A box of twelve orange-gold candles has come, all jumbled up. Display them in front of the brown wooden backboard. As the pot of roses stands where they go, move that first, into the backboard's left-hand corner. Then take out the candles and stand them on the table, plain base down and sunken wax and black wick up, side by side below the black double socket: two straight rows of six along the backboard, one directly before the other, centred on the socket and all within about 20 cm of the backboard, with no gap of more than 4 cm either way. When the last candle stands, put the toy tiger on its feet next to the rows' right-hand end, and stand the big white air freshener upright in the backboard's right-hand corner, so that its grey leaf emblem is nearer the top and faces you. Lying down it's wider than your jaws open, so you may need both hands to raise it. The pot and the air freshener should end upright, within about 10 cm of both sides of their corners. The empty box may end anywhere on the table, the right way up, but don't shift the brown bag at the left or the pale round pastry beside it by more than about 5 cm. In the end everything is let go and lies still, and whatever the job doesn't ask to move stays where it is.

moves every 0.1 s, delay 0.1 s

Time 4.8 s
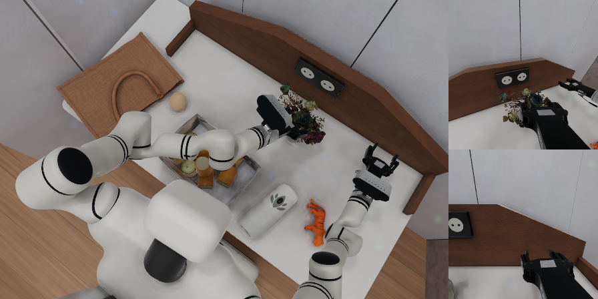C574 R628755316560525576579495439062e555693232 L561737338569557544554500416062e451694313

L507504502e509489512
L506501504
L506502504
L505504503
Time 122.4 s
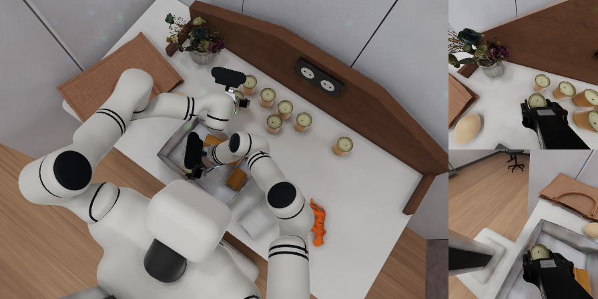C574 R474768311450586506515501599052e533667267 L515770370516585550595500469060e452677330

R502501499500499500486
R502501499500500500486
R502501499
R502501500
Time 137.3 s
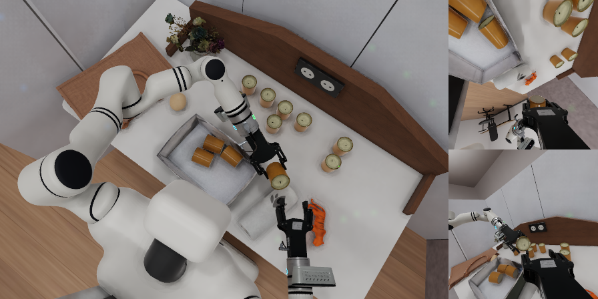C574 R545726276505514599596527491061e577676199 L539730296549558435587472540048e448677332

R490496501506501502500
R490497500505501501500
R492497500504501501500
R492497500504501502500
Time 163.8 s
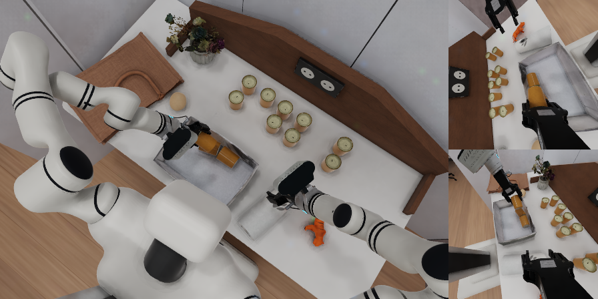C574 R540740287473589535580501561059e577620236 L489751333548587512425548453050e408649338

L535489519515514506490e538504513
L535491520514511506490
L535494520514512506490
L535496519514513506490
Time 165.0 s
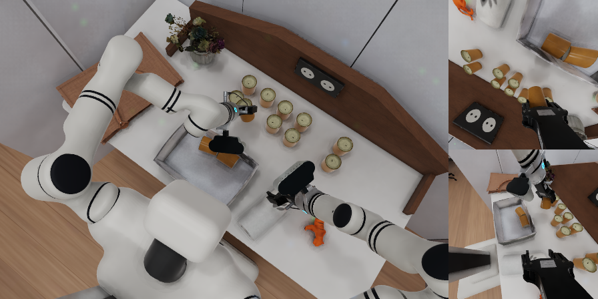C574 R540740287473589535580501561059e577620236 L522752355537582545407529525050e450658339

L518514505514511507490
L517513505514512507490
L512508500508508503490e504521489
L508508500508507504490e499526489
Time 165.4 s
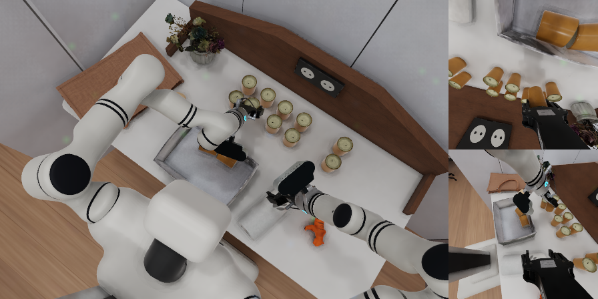C574 R540740287473589535580501561059e577620236 L528757358538575554411514543050e458665334

L504512501510507505490
L504511498507506504490
L504509497504504502490
L504507499502502500490e494517492
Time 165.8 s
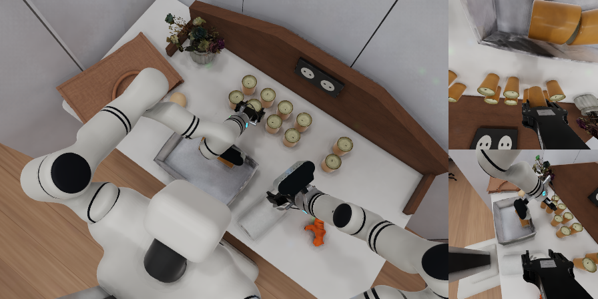C574 R540740287473589535580501561059e577620236 L529761359538571560415502552050e458674330

L503508498501501500490e491519491
L500509498501500500490
L501508498
L502507498501502501490
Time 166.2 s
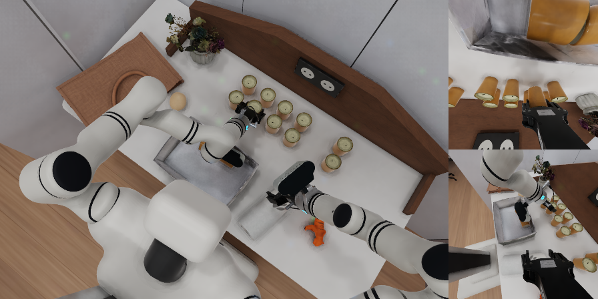C574 R540740287473589535580501561059e577620236 L529764359539569561415501553050e457679327

L502505498e496510494
L502502498e495509495
L501502498
L502500498
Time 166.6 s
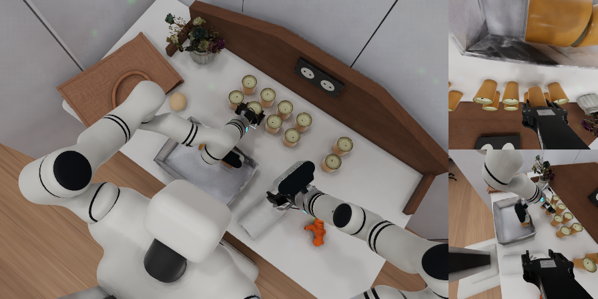C574 R540740287473589535580501561059e577620236 L529766359538569561416499554050e456681326

L503499499
L503499499
L503499499
L503499499
L503499499
L502499498
L502500499
hold
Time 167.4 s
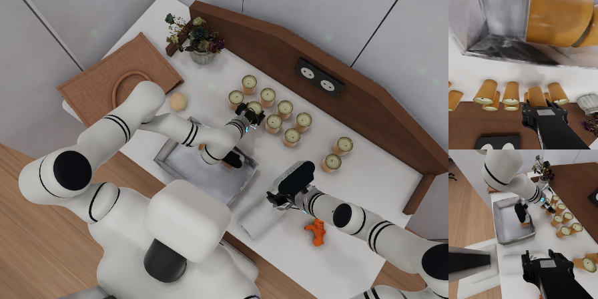C574 R540740287473589535580501561059e577620236 L530766359539569561416500554050e456681326

hold
hold
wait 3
L500504500
L500509499
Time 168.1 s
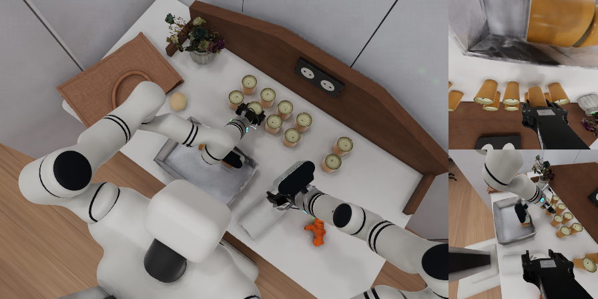C574 R540740287473589535580501561059e577620236 L530766359539569561416500554050e456681325

L498512499
L498511499
L498509500
L499508499e496509494
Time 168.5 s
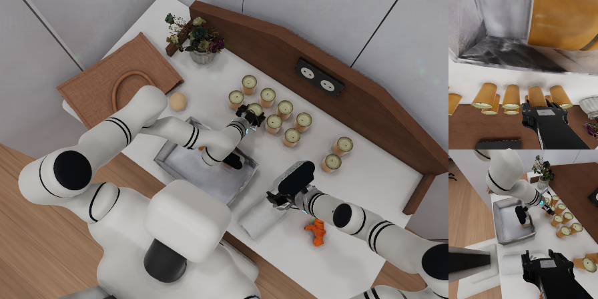C574 R540740287473589535580501561059e577620236 L530769359539569561416500554050e456683324

L498506499e496507495
L497504499
L498501500499499500514
L499501500499500500510
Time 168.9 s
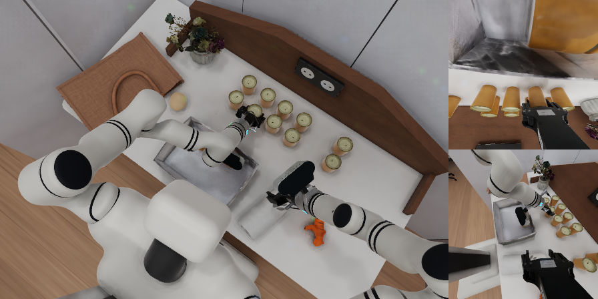C574 R540740287473589535580501561059e577620236 L530771358539569561416500554051e456685322

L499501500500500500507
hold
L498501500
L498501500
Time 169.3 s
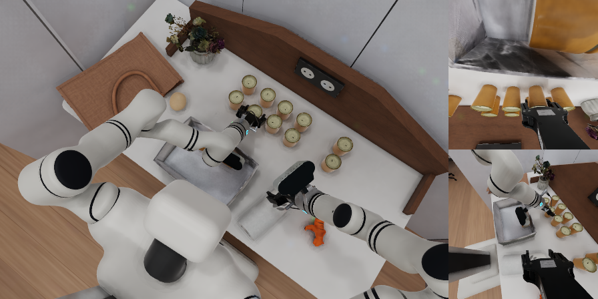C574 R540740287473589535580501561059e577620236 L530771358539569560416500555059e455684323

L498501500
L498501500
L494491493
L490480487
L486472482499502502500
L483468481500504503500
L480476484500509505500e478490515
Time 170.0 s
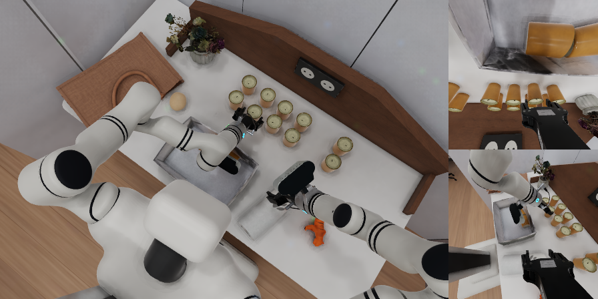C574 R540740287473589535580501561059e577620236 L526760351540570559418499557059e451681327

L477486487501514508500e473489515
L470493490501515510500
L469496488502516510500
L469497488503515510500
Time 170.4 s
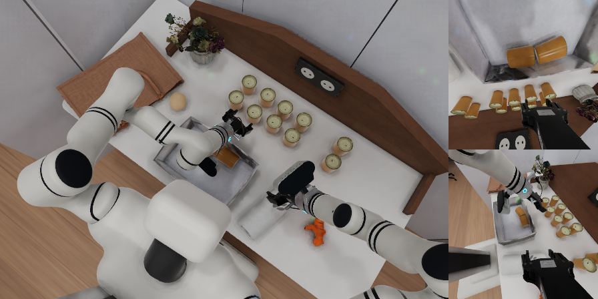C574 R540740287473589535580501561059e577620236 L517756346543574552431489572059e443677333

L470498486503515510500e473496505
L471499486504515510500e472500502
L470502486503514510500
L472502485504515511500
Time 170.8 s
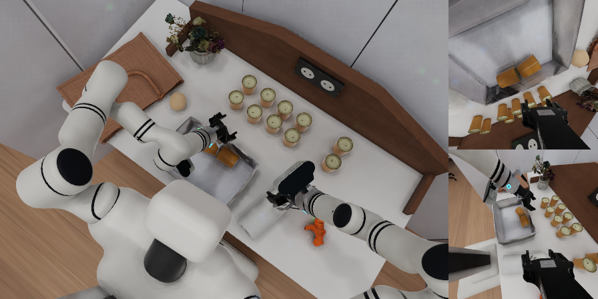C574 R540740287473589535580501561059e577620236 L505755340543577546455474585059e434674335

L475501486504515510500e481501498
L478502485504515510500e480506495
L476504485504512510500
L479505485505513511500
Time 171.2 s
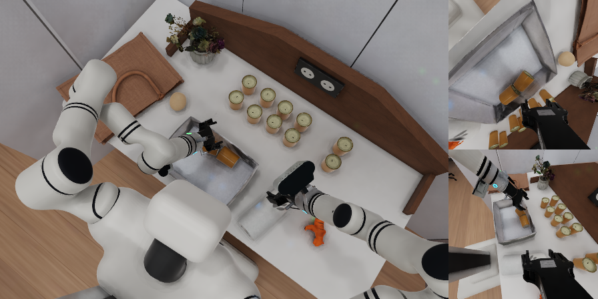C574 R540740287473589535580501561059e577620236 L496756335542580543476464590059e428674335

L482505486505515511500e492506496
L486504487505515511500e490509494
L485506487503511510500
L491504491502507506500
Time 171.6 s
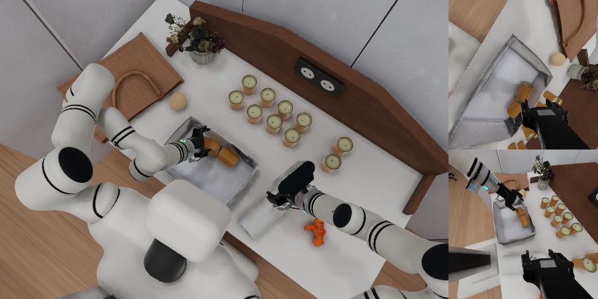C574 R540740287473589535580501561059e577620236 L489758329537583541504454589059e426676334

L493504493502508506500e493509493
L494505493503509507500e491511491
L492506493502506506500
L495504495501504504500
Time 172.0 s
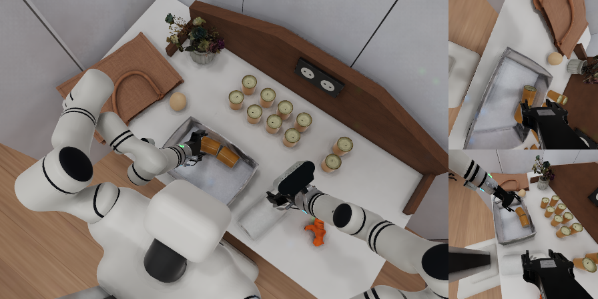C574 R540740287473589535580501561059e577620236 L487759327535584541517452586059e425679332

L496504497502505504500e492509492
L495505497503507506500e490512489
L493507495502506506500
L494505496502506505500
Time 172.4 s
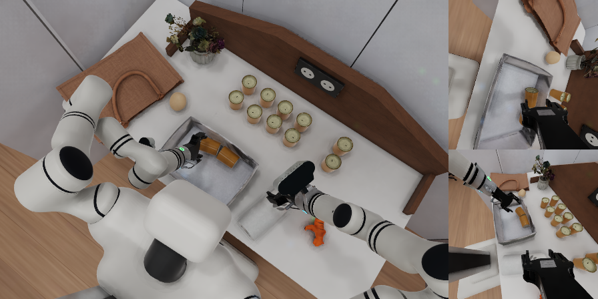C574 R540740287473589535580501561059e577620236 L485761326533585541529450581059e424681330

L496503498501503503500
Le495506494
Le494506494
L498501499
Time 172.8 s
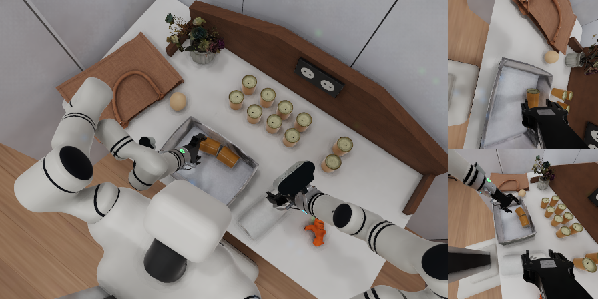C574 R540740287473589535580501561059e577620236 L484762325532585541533449580059e423682329

hold
hold
L499504501499502498500
L498507504498505495500
L494508508498505495500e461488495
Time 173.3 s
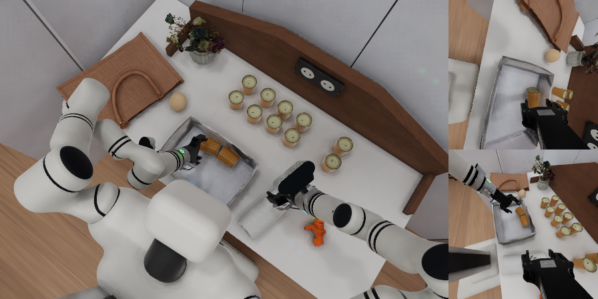C574 R540740287473589535580501561059e577620236 L485763325537585538534450579059e418681328

L492507509498504496500e461491490
L494509507498502496500
L495510506498502497500
L498509506498503497500
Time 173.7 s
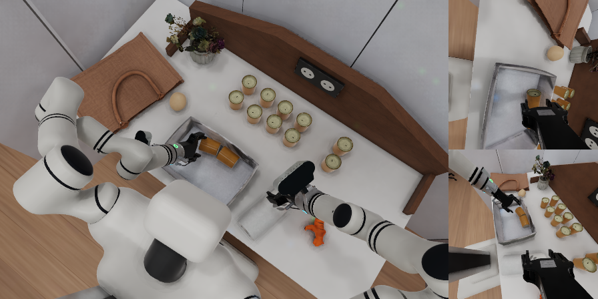C574 R540740287473589535580501561059e577620236 L484766328544583533535450579059e407678327

L498509506499503497500e479499487
L497506504e481504484
L497507502
L503508501
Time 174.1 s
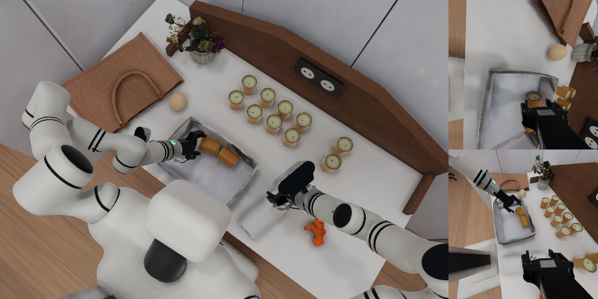C574 R540740287473589535580501561059e577620236 L484769330547582532536449579059e402678324

L504508503
L504507502e498507492
L504507502e497508491
L503509501
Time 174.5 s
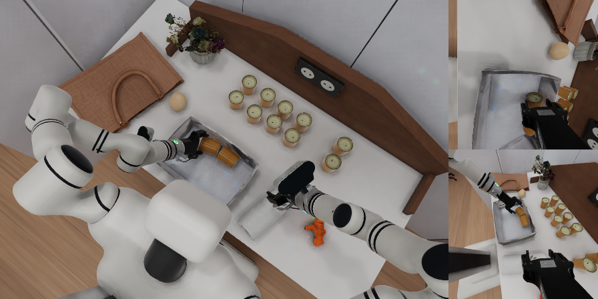C574 R540740287473589535580501561059e577620236 L486771331547582532536449578059e403680323

L504508501
L504506501
L504505501
L503506502
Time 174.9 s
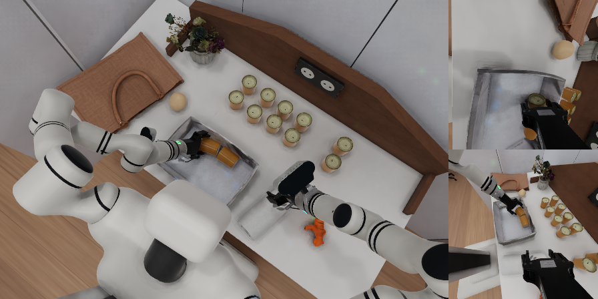C574 R540740287473589535580501561059e577620236 L487774332547582532536449578059e404682321

L504506502e500506494
L504505502e499506493
L500500500
L500500500500500500500
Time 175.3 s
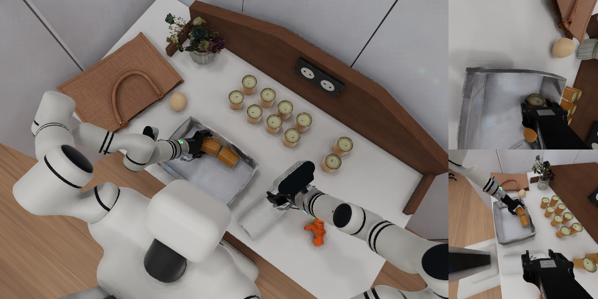C574 R540740287473589535580501561059e577620236 L489775333548582532536449578059e404683320

L497497498
L496497499
L497499499500500500478
L498500500500500500478
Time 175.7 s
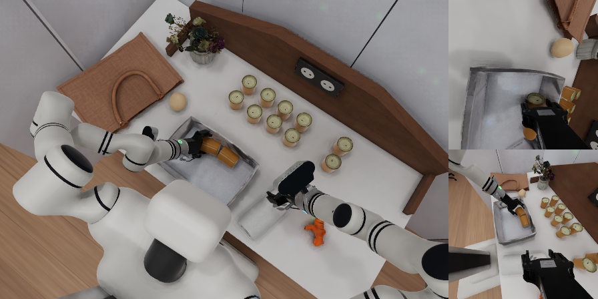C574 R540740287473589535580501561059e577620236 L488774333548582532536449578052e404683320

L499500499500500500486
L499500499500500500487
L500500499500500500487
L500500499499500500487
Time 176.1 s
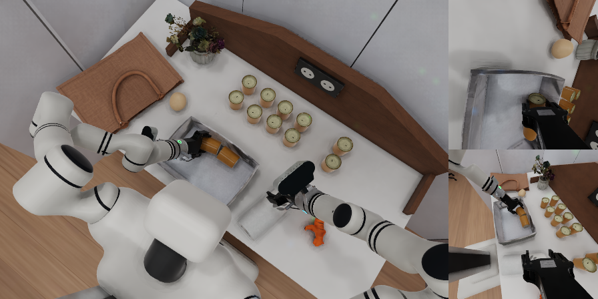C574 R540740287473589535580501561059e577620236 L488774333548582532536448577051e403683320

hold
hold
hold
hold
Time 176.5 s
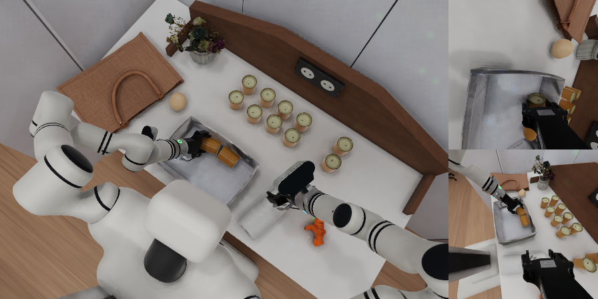C574 R540740287473589535580501561059e577620236 L488774333548582532537449578051e402682320

L494490495
L488480491
L486480492497496500490
L487484494494492500490
L491490497491488500490
